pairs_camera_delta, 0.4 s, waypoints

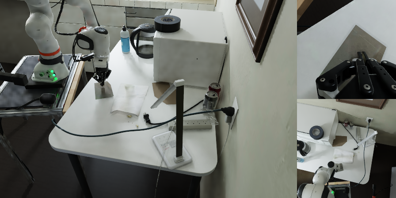R -285 -95 1310, -13 74 66, 67 -43 61, 7. Camera 795, 0 -76 -64

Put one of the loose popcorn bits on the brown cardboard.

position x=-3 y=+1 z=+2 rotation rx=+0.5 ry=-1.2 rz=-0.8 grip=-7
